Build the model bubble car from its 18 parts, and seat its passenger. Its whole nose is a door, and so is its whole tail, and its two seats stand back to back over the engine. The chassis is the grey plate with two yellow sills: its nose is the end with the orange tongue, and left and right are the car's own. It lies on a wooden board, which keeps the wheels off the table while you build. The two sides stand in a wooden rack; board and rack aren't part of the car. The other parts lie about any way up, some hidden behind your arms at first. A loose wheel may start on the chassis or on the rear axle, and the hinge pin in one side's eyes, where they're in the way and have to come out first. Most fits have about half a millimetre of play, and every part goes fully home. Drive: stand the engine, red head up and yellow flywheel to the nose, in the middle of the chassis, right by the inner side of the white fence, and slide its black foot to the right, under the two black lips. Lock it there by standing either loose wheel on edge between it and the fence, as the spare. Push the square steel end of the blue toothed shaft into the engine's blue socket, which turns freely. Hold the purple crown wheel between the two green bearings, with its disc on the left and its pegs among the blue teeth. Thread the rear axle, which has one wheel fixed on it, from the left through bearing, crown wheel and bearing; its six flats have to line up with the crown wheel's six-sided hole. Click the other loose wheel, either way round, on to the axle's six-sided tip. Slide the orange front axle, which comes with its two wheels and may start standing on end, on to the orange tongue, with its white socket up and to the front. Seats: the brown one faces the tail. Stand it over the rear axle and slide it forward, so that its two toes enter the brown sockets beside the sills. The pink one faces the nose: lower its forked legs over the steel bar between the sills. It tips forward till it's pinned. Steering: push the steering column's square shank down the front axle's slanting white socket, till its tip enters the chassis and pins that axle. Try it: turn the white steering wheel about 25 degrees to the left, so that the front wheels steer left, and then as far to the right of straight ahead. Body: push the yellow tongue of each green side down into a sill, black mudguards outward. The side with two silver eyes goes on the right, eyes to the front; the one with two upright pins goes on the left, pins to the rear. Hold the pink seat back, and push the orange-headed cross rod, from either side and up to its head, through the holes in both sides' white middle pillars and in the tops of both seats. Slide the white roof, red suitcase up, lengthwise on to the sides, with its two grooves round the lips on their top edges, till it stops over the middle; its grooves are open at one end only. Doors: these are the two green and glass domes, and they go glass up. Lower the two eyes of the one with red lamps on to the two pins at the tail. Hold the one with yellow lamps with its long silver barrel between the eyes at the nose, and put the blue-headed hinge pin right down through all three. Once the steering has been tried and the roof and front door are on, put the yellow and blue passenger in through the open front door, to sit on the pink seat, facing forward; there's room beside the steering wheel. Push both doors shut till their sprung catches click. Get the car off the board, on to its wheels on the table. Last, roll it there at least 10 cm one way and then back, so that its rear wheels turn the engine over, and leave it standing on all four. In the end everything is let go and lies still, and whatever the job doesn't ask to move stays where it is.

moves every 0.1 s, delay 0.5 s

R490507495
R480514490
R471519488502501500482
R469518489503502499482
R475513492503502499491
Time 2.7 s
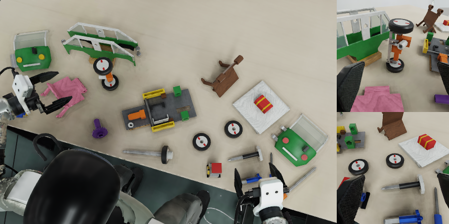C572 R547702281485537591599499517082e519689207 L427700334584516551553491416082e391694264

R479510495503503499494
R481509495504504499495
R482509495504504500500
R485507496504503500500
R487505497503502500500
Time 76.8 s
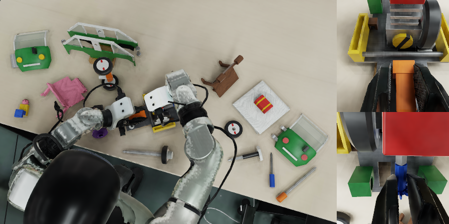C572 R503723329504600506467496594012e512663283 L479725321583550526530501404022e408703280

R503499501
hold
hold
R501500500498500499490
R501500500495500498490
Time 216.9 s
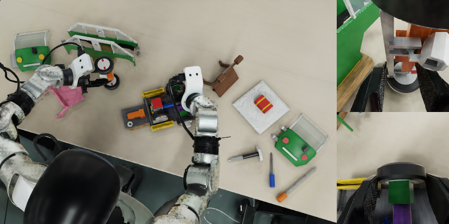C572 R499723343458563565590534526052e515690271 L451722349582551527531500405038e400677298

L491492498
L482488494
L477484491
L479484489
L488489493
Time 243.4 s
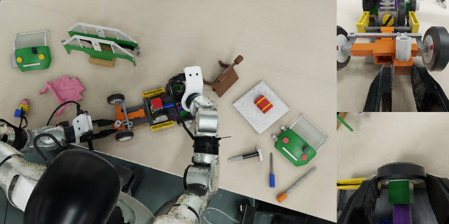C572 R499723343458563565590534526052e515690271 L459722311593525526527500404019e394675292

hold
L501501501
L502501501499499500490
L504501501
L504500501
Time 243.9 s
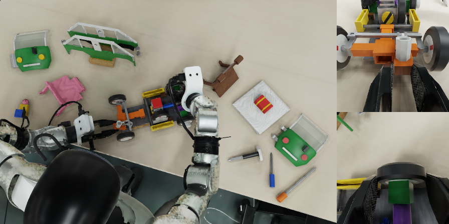C572 R499723343458563565590534526052e515690271 L460724311593525526527501404019e394676292

L506498502
L507498502
L508498502
L509499502
L510499502
L508500501
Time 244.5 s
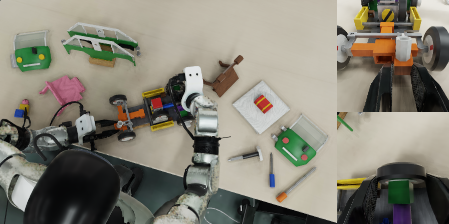C572 R499723343458563565590534526052e515690271 L460725312593526526527500404019e395677293

L505500501
L503500500
hold
hold
L504500500
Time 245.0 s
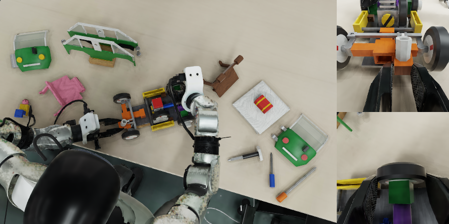C572 R500723343458564565591533526052e515689271 L463724312593525526527500404019e396677294

L506500501
L507500502
L507500502
L507500502
L507500502
L505500501
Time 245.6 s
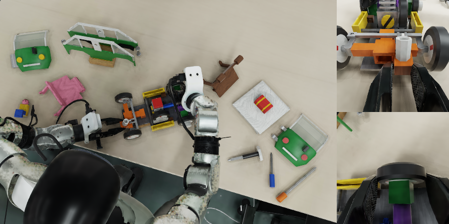C572 R500723343458564565591533526052e515689271 L465724313593525526527500404019e396678294

L503500500
hold
hold
L501500500500500500514
L501500500500500500506
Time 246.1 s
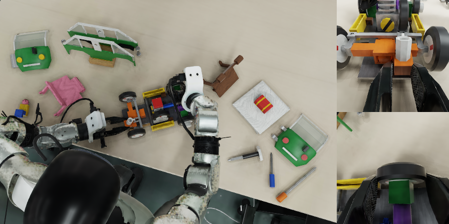C572 R500723343458564565591533526052e515689271 L467724314593525526527500404019e397678295

hold
L499500502
hold
hold
hold
